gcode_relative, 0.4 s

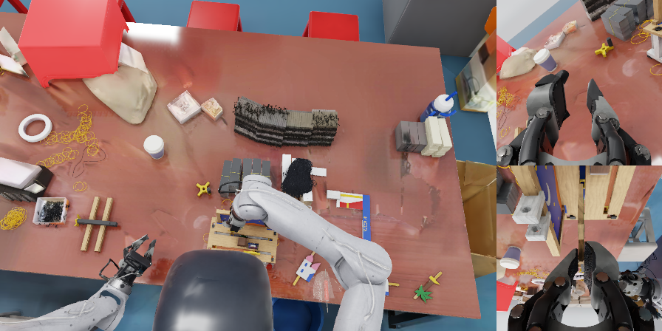R 428 16 226, 2 27 -96, -100 5 -1, 6. L 363 277 171, 93 -35 -10, -35 -80 -48, 19. Camera 58 -50 1396, 44 2 -90, 8 -100 1

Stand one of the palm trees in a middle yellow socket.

T1 G91 G1 X0.4 Y0.1 Z-9.4 A0.0 B0.0 C0.0 S0.0
T2 G91 G1 X0.0 Y0.0 Z0.0 A0.0 B0.0 C0.0 S19.9
